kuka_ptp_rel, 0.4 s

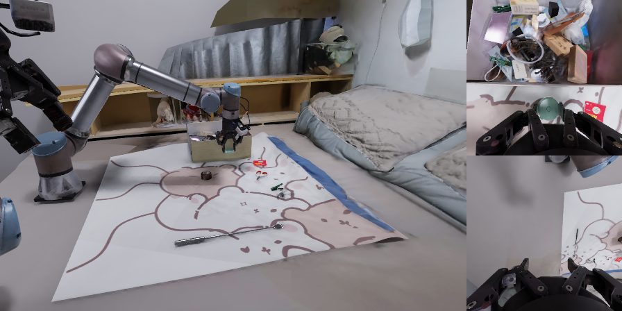R joints 45 -126 110 -95 -70 -41, 379 -371 421, 48 0 -88, 1 100 0, 88. L joints 90 -52 76 -111 -79 83, 711 481 86, -3 17 -98, 99 13 -1, 50. Camera 570 -731 522, 12 93 -36, 99 -13 0

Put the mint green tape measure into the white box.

L: PTP_REL {A1 -0.35, A2 -1.18, A3 -1.66, A4 2.90, A5 -0.01, A6 -0.35}
L: GRIP(10.2)
